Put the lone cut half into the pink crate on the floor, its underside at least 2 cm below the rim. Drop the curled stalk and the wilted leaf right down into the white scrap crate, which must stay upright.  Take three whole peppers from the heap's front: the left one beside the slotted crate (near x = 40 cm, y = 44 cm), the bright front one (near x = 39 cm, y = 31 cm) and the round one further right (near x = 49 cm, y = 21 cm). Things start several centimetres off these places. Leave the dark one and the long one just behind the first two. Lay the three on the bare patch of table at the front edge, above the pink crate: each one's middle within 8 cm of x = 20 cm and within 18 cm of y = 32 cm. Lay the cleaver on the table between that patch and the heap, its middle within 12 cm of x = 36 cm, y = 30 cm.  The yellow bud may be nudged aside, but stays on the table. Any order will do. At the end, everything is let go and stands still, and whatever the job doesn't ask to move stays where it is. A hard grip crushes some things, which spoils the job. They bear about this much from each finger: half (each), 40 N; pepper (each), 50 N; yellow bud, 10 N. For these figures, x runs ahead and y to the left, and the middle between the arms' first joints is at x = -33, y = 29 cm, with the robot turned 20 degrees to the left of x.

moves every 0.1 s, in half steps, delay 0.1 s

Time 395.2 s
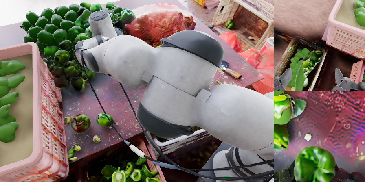C555 R463679410502599514441513420071e516570303 L379597206465587534573502569089e499549114

R496502509
R496502509
R494502508
R495502506
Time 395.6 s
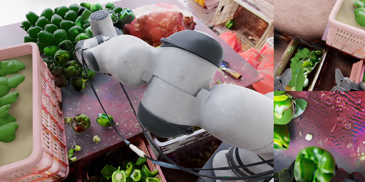C555 R463679410502599514441513420071e516570303 L379597206465587534573502569089e499549114

R496502505
R498500503
hold
hold
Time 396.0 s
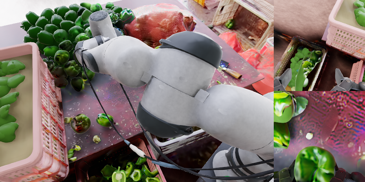C555 R463680411503599515442514420071e516571303 L379597206465587534573502569089e499549114

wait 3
R510498473500492500490
R521498448500482500490
R533496422500474500490
R544492395497468500490
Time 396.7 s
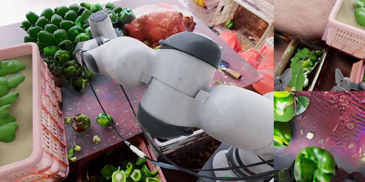C555 R463680410503599517446515418071e516570302 L379597206465587534573502569089e499549114

R548488383496468502490
R553484377495468504490
R557484375493466502490
R557486378493468502490
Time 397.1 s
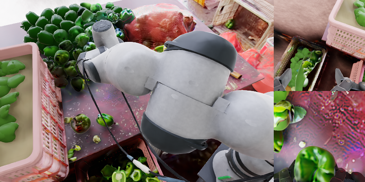C555 R467680399501598518460517410071e518563293 L379597206465587534573502569089e499549114

R558488376492466504490
R558490376495466504490e571402459
R556490379494468505490
R554492375492466504490
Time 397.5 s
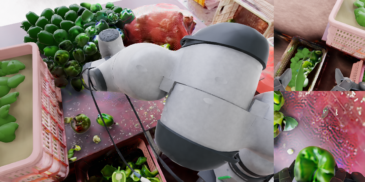C555 R472680386499598518475517405071e523554286 L379597206465587534573502569089e499549114

R552494371493464502490
R549494375493464502490
R551496373493464502490
R551498373493462502490
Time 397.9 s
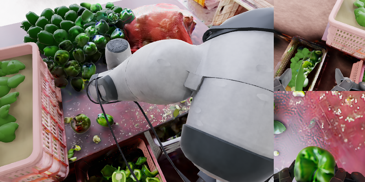C555 R477680372495598517490517402071e530546282 L379597206465587534573502569089e499549114

R550498380493464502490
R549514389494468501490
R543524402494472501490
R540530417494478501490
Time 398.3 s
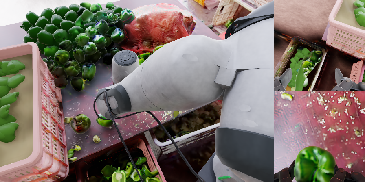C555 R481682358493599516506516401071e537540279 L379597206465587534573502569089e499549114

R535528434496482502490
R528528453495488504490
R522526467495494504490
R520522477495498504490
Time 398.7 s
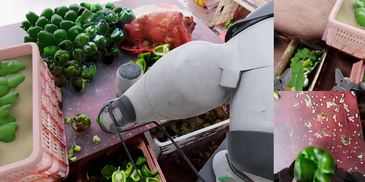C555 R484687350492599515514516402071e538539279 L379597206465587534573502569089e499549114

R518518483
R516518485
R516520485
R516522485
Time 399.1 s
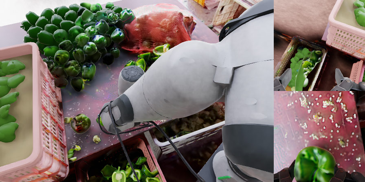C555 R484689349491599513514514402071e537539281 L379597206465587534573502569089e499549114

R517520488
R516516489
R513512492
R512508494
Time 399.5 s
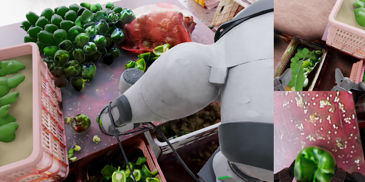C555 R485691348491599513514514402071e536540282 L379597206465587534573502569089e499549114

R512506494
R511504496500498500519
R512504494500498500519
R511504496500498500519
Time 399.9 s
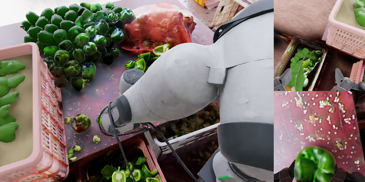C555 R485692348491599513515514402074e536540282 L379597206465587534573502569089e499549114

R511504496498500499512
R509504494
R506502495
R504500495
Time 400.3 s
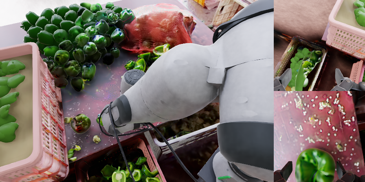C555 R486692347491599513515514402090e536540282 L379597206465587534573502569089e499549114

R502500497
hold
hold
hold
hold
hold
hold
R500498497
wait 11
R504472498
R508442493
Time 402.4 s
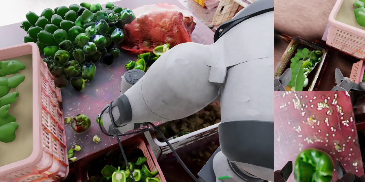C555 R486692347491599512515513402090e538539282 L379597206465587534573502569089e499549114

R516410492500492500500
R524390485500486500500
R546402489497474500500
R562422497494466501500
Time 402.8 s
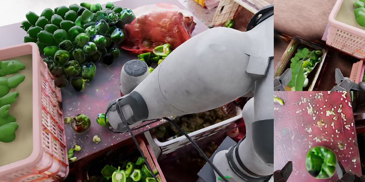C555 R488680350493599515521516403090e545534280 L379597206465587534573502569089e499549114

R555452497493470502500
R560474507493468502500
R561486516496464502500
R558490526500464503500
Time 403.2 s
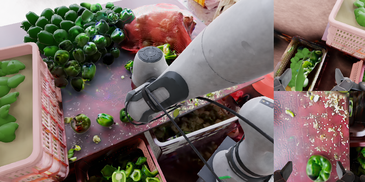C555 R499673351493599511534513407090e560526286 L379597206465587534573502569089e499549114

R559490535502462504500
R557490541504460505500
R547490541504460505500
R547490548506460505500
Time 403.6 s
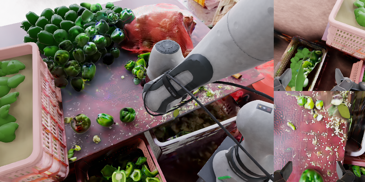C555 R513674355493600506550509414090e569523293 L379597206465587534573502569089e499549114

R549486557509458504500
R545482559511462506500
R551478566511462506500
R553476570512462504500
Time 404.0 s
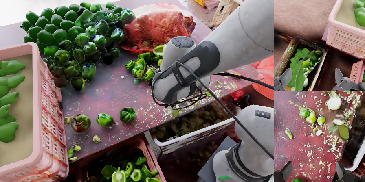C555 R524675359492600503566507425090e572522296 L379597206465587534573502569089e499549114

R551474569513464502500
R554474571512464501500
R557472573512462501500
R553472573512464501500
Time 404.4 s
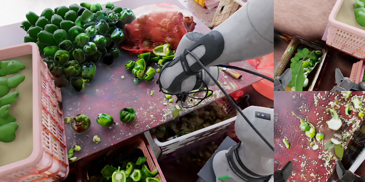C555 R535676364491600501578508438090e575522297 L379597206465587534573502569089e499549114

R558470576512464501462
R563472580513462500462
R560470580513464500465
R566470585513462500476
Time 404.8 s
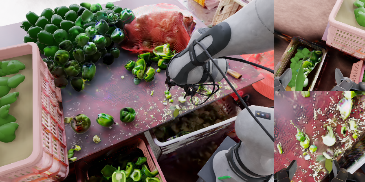C555 R545676369491600500588508453071e577522299 L379597206465587534573502569089e499549114

R568470589513460500486
R563470590512462501500
R565470594512462501500
R566472595510460500500
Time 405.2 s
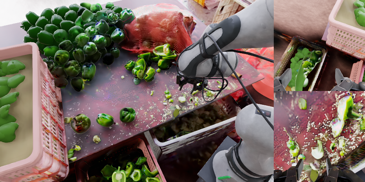C555 R557676374492600499595507470052e580522302 L379597206465587534573502569089e499549114

R562472594510464500500
R566470595512462501500
R571470599513462500500
R568470596513464500500
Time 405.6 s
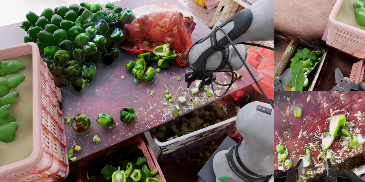C555 R568676380493600497599507488052e585522306 L379597206465587534573502569089e499549114

R572470597511462498500
R575470599511460498500
R574468598511462498500
R577468601513462500500
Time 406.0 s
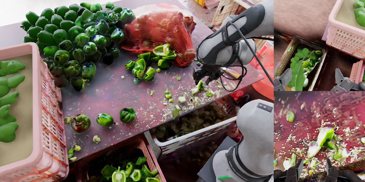C555 R579677385494600496600507506052e591523311 L379597206465587534573502569089e499549114

R581468601513462500500
R578468599512464497500
R583468600512462497500e560516523
R586468602512460497500e563518523
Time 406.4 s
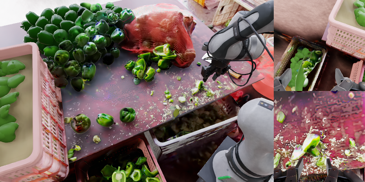C555 R590677391494600495597507524052e598525314 L379597206465587534573502569089e499549114

R581468601514464498500
R583466603514464498500
R585466604512462497500
R583464600512464497500
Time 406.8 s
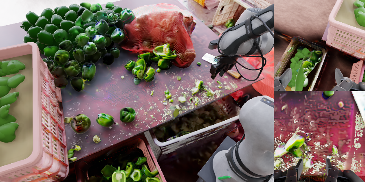C555 R601677397495600495591507541052e607528318 L379597206465587534573502569089e499549114

R589464602514462495500
R593464603514460495500
R591464599512464494500
R591468599512466494500e556530515
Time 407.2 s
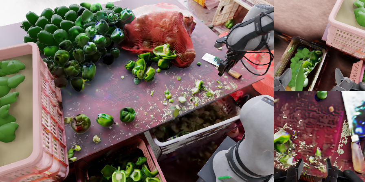C555 R612677404496600495582506557052e614531320 L379597206465587534573502569089e499549114

R588470596512468494500e555532517
R582472594514470495500
R570470590512474497500
R555466584512480497500
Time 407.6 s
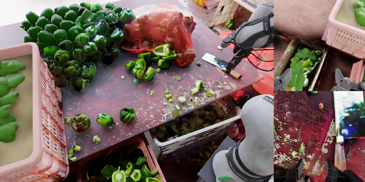C555 R622679409498600494572506569052e621535323 L379597206465587534573502569089e499549114

R547466578514486495500
R543468572514490495500
R542470567512492494500
R543470565512492494500
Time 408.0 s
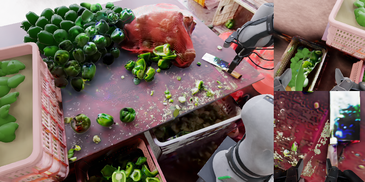C555 R626681412497600494568506573052e626539325 L379597206465587534573502569089e499549114

R543468565513494492500
R541468566513494492500
R541468566513494492500
R538464566513494492500
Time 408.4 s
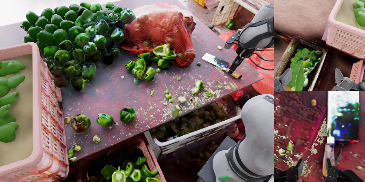C555 R628683413496600494566507575052e628541326 L379597206465587534573502569089e499549114

R535460564513496492500
R531456561513496492500
R530454560513496492500
R528454559513496492500
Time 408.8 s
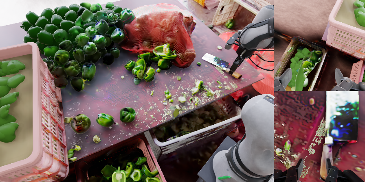C555 R629684414496600494566507575052e629542326 L379597206465587534573502569089e499549114

R528452559512496491500
R523458550512498491500
R513468532508498493500
R505480514
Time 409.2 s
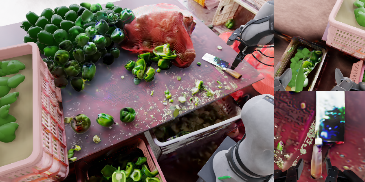C555 R632680420498600499565502576052e629542327 L379597206465587534573502569089e499549114

R500490500
R500498493
R502502491
R500504490
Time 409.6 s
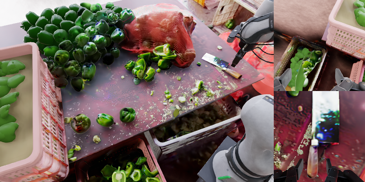C555 R633678422500600500564500577052e628541327 L379597206465587534573502569089e499549114

R500504490
R499502492
R499500494
hold
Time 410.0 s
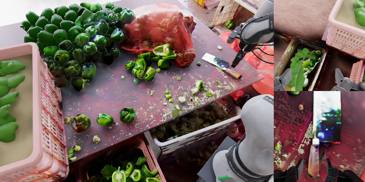C555 R633679421500600499564501577052e628541327 L379597206465587534573502569089e499549114

hold
hold
hold
hold
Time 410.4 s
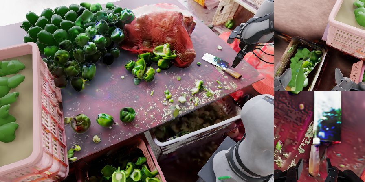C555 R633678421500600499564500577052e627541326 L379597206465587534573502569089e499549114

hold
R497514500502510501500
R495524496502516501500
R495550496502516501500
R493572500502510501500
R491584506500506503500
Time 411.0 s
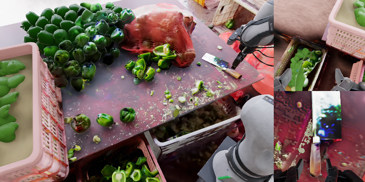C555 R633682419501600500569499573052e628542327 L379597206465587534573502569089e499549114

R487592510
R489570514
R494546518e532540521
R498524523e525530514
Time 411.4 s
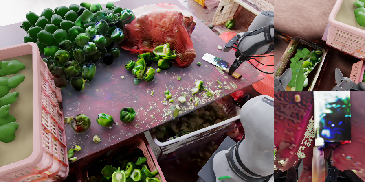C555 R632691417500600499569501572052e630546331 L379597206465587534573502569089e499549114

R501512526
R500508523
R497508520
R495508516500502503460
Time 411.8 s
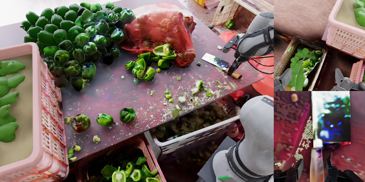C555 R633692418501600500569500572052e631547332 L379597206465587534573502569089e499549114

R496508509500502503460
R498506503499502502460
R501502498499500502462
R502500497498500499472
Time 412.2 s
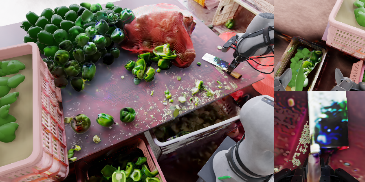C555 R632694420499600501570500571027e633549332 L379597206465587534573502569089e499549114

R502492494498500499475
R502492494498498499475
R502492494498498499475
R502492494
R502492494
R502494494
R502494494
R502470494
R502446494
R502408491
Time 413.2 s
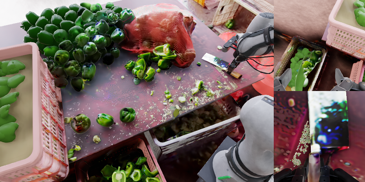C555 R632693420499600500570501571026e633549331 L379597206465587534573502569089e499549114

R501378486
R500376477
R496386465e449424431
R495424464e459444449
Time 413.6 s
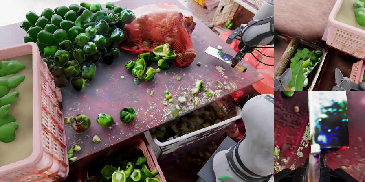C555 R632679421499600500570500572026e631543326 L379597206465587534573502569089e499549114

R494458465
R493484472
R490494480
R491496486
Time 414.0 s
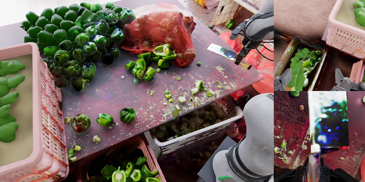C555 R633672418501600500570499572026e628538321 L379597206465587534573502569089e499549114

R490494490
R495492494
R498492496
R500494500
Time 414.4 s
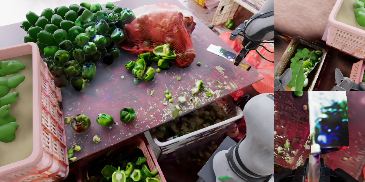C555 R632672417499600499570501572026e627537321 L379597206465587534573502569089e499549114

hold
hold
R499502504
R500504503
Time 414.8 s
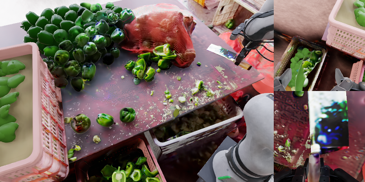C555 R632671417500600500569500572026e626536320 L379597206465587534573502569089e499549114

R500504503
hold
hold
hold
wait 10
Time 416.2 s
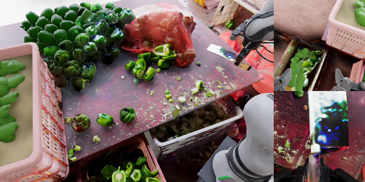C555 R631672417499600500570500572026e626536320 L379597206465587534573502569089e499549114

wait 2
R489486494500490500490
R477476488500480500490
R456462475500466500490
R440450460498458499490
R429448444498452496490
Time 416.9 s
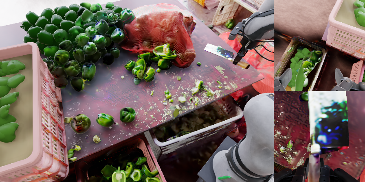C555 R627670417498600501561501579026e625535319 L379597206465587534573502569089e499549114

R428448433498452493490
R450464437496466492490
R451472435496476492490e427456457
R447480437498482493490
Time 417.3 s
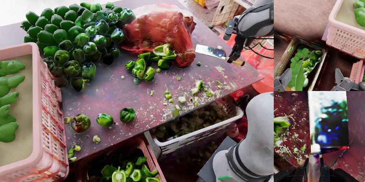C555 R615663412497600501541500591026e617529313 L379597206465587534573502569089e499549114

R433482437496484495490
R450490447498490493490
R449496449499490492490
R444500448499490492490
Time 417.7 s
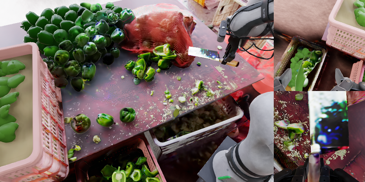C555 R605660408496600501535501594026e609526310 L379597206465587534573502569089e499549114

R438504446499488492490
R463508452497490488490e450486477
R492512461498494483490e492494481
R480508463499492484490e554500475
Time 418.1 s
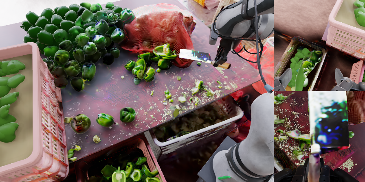C555 R594659403495600501530501595026e593523307 L379597206465587534573502569089e499549114

R453510459499490492490e598502476
R422516451497488498490e621504479
R422520451497488498490e623504483
R404520445497486498490e625506484
